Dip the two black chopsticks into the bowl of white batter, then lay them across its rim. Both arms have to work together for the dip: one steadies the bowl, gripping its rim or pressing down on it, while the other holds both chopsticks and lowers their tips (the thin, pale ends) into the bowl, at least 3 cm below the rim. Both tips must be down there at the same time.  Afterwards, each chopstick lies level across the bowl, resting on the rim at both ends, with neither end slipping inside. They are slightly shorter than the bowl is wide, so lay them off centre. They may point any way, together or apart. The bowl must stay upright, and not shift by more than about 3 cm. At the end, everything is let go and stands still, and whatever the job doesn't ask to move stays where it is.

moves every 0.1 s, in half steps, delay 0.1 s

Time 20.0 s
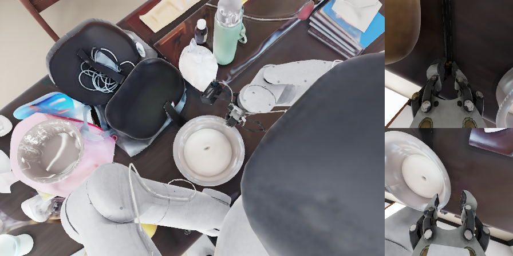C577 R530717308476597496553517583052e624653318 L485734242457590506536511593012e463613245

R494538489499500499491 L497456506494522486490
R494538489499500499491 L497452506494524483490
R494522492499500499472 L498454509495528487490e472434471
R498508493500500500477 L496456510497530492490e478440474
R500500497500500500473e500492506 L500462508498532493490
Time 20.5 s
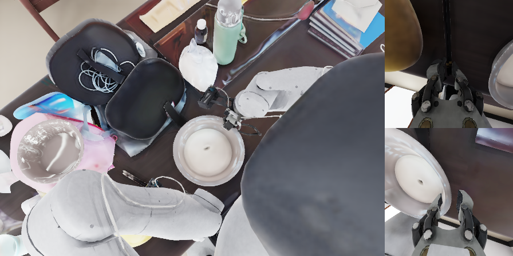C577 R529724307476597496553517583024e622656316 L486723242471595508559511580012e459599241

R501500499500500500484e499492507 L498468511500530497490
R501500501500500500489 L495480506499518499490
R501500501500500500482 L497484506500518500490
R501500501500500500482 L497484506501520501490
R500500500500500500482 L499484504500520503490
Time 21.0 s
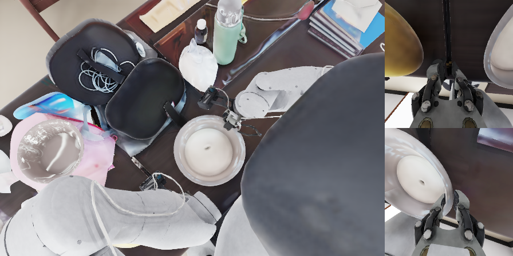C577 R529724307476597495553517583019e622655317 L487718244476596514575509566012e459591239

L497488503500512503490
L499490504500510500490
L499490504500514500490
L496490504501514501490
L499492501500510503490
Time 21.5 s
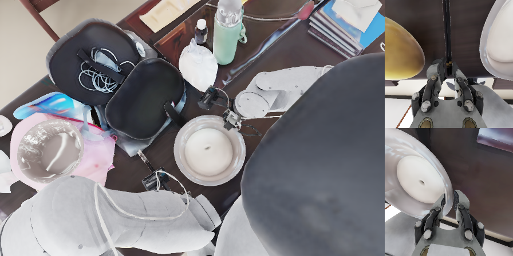C577 R529724307476597495553517583019e622655317 L487715245477596518582509556012e460587239

L499492501499508501490
L500492503500508500490
L497494503
L497498500
hold
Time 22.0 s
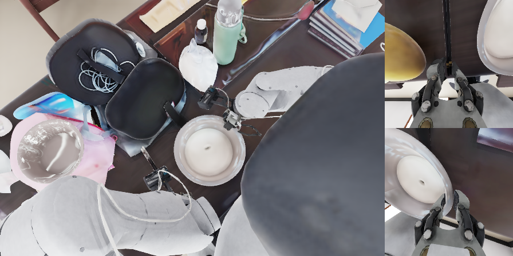C577 R529724307476597495553517583019e622655317 L487714245478596519585510552012e461585239

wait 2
L499498501501504501490
L500496503501508501490
L502492504501518501490
L503490508503526500490
L502488510504532501490
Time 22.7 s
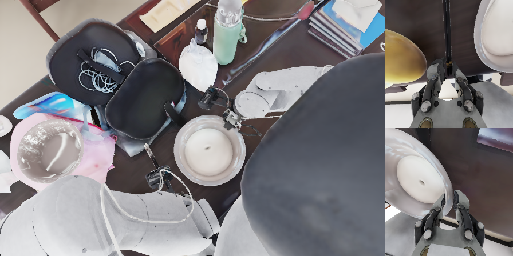C577 R529724307476597495553517583019e622655317 L487713247480595523590509542012e463582239

L503486511504534501490
L506484511504536501490
L505484513504536501490
L503484511504538501490e515474495
L503484511503538503490e514474494
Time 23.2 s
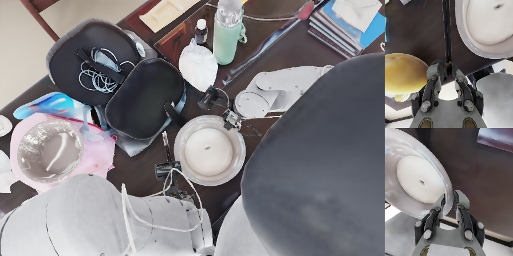C577 R529724307476597495553517583019e622655317 L489709250488594532599509510012e468576239

L505486510501536501490
L509488511503536500490
L512492508500536503490
L516494506497536503490
L521502506492528503490e508492500
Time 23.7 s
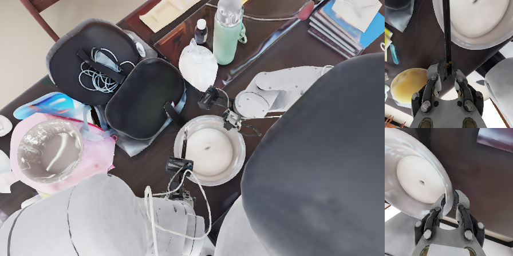C577 R529724307476597495553517583019e622655317 L492707252498594534597510478012e473571239

L519506503487518505490e499500499
L524508506489512500490
L520506505492510500490
L512504505496506502490
L510504504486504503490e491502498
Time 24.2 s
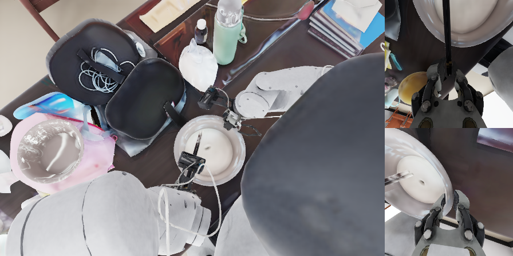C577 R529724307476597495553517583019e622655317 L495708252498597525594510467012e476570240

L511506502476504505490e494502500
L513502512483502504490
L513502509482502505490
L509504505475502507490
L509502511482502505490e489516506
